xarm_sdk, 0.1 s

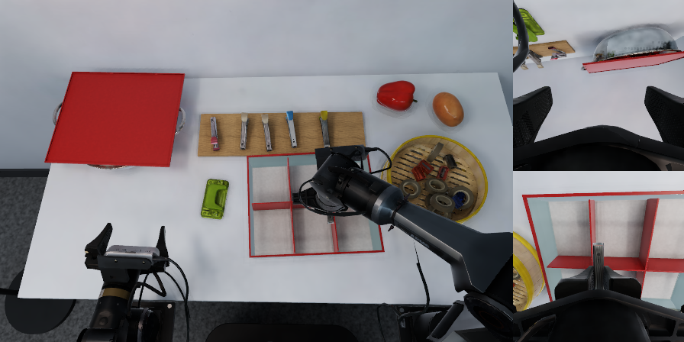R 244 -93 114, 13 -9 -99, -3 99 -10, 13. L 173 299 145, 93 3 -37, 2 99 12, 100. Camera 10 15 854, 38 6 -92, 2 -100 -5
right.set_servo_cartesian([244.3, -93.1, 113.9, -174.3, 7.4, -177.4])
right.set_gripper_position(107)
left.set_servo_cartesian([172.7, 299.3, 144.9, 162.3, 66.9, 162.4])
left.set_gripper_position(850)

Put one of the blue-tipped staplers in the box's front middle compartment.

right.set_servo_cartesian([212.0, -86.1, 101.3, -172.2, 7.6, -176.2])
right.set_gripper_position(0)
